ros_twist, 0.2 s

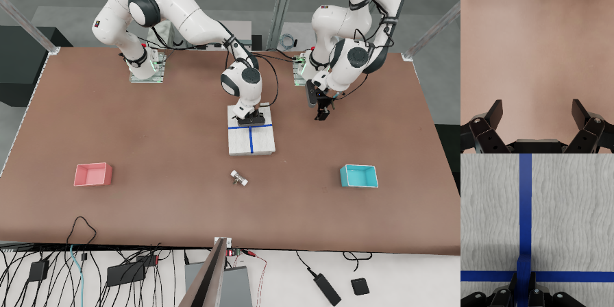R 395 127 90, 7 8 -99, 6 -100 -8, 15. L 358 442 170, 0 0 -100, -100 -5 0, 88. Camera 872 33 1034, -31 -1 -95, -2 100 0

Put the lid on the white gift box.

right_twist: {linear: {x: 0.004, y: 0.005, z: -0.006}, angular: {x: -0.03, y: 0.06, z: 0.02}}
right_gripper: {position: 0.000}
left_twist: {linear: {x: 0.000, y: 0.000, z: 0.000}, angular: {x: 0.00, y: 0.00, z: 0.00}}
left_gripper: {position: 0.088}
